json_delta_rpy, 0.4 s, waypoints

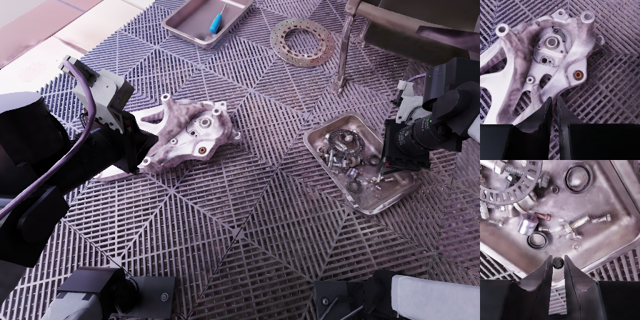R 269 -312 81, 25 -5 -97, -18 -98 0, 11. L 275 181 193, 80 -42 -42, -46 -89 1, 5. Camera 46 3 565, 44 2 -90, 2 -100 -1

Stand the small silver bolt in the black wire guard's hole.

{"right": {"position": {"x": 0.9, "y": 6.1, "z": 6.8}, "rotation": {"roll": 0.0, "pitch": -1.8, "yaw": 2.2}, "grip": 0.00}, "left": {"position": {"x": 0.0, "y": -0.2, "z": -0.1}, "grip": 0.05}}
